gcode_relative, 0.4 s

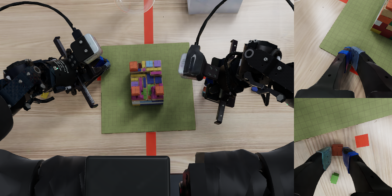R 251 -121 18, 9 30 -95, 96 -26 0, 14. L 315 86 13, 38 -70 -61, -88 -47 0, 0. Camera -15 -2 849, 29 1 -96, -3 -100 -1

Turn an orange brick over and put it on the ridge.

T1 G91 G1 X-1.3 Y3.1 Z27.1 A-0.2 B0.5 C2.6 S0.0
